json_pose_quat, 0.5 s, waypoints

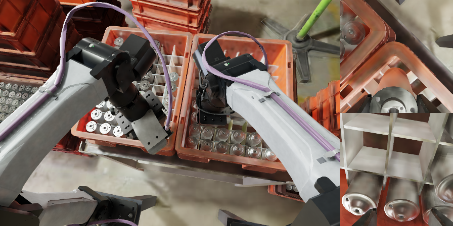R 301 -22 113, 3 19 -98, -99 -15 -6, 39. L 219 94 175, -18 -31 -93, -72 69 -9, 33. Camera 94 -15 666, 33 15 -93, 17 -98 -10
{"right": {"position": [0.301, -0.022, 0.113], "rotation": [0.082, -0.755, 0.648, 0.050], "gripper": 0.039}, "left": {"position": [0.219, 0.094, 0.175], "rotation": [0.144, 0.377, -0.908, 0.111], "gripper": 0.033}}

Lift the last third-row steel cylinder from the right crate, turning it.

{"right": {"position": [0.299, -0.023, 0.092], "rotation": [0.056, -0.755, 0.650, 0.060]}, "left": {"position": [0.220, 0.094, 0.157], "rotation": [0.170, 0.382, -0.904, 0.087], "gripper": 0.018}}
